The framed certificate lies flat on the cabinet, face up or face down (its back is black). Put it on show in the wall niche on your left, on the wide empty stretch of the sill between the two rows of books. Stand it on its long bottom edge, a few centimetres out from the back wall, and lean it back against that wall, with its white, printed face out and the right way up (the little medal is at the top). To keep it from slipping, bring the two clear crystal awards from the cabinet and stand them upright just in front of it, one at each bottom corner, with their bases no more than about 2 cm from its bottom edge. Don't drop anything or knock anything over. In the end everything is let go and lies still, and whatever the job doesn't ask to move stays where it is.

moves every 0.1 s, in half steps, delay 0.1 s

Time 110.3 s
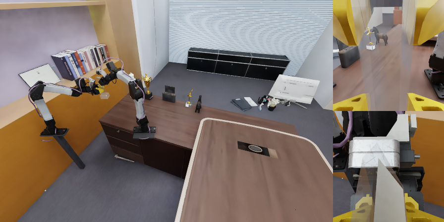C540 R354639512410543502502499600019 L361655512600501498498500400027

L500500500500500500488
L500500500500500500489
L500500500500500500494
L500500500500500500494
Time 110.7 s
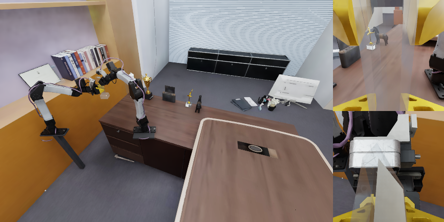C540 R354639512410543502502499600019 L361655512600501498498500400020

L500500500500500500494
L500500500500500500504
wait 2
R500500500500500500540
R500500500500500500540
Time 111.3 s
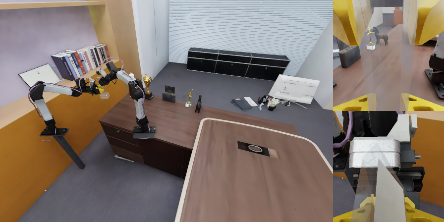C540 R354638512409542503502497600027 L361656512600502498498499400020

R505510497494500495540 L499488498
R510534493485502486519 L494448495513500484500
R511546495483502482511 L494418492522502475500
R511548495483502482500 L494414492523502474500
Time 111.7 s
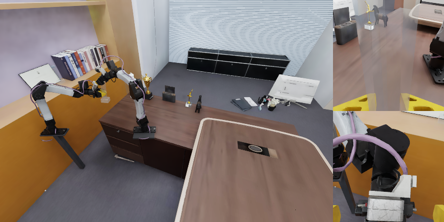C540 R352633513407535504501492600076 L362666513599512499500489401020

R509546496483502482500 L494416492522502475500
R509542496487502485500 L494422492520502476500
R506536498488502486500 L495434493518502480500
R504528499490502490500 L498452494513502484500
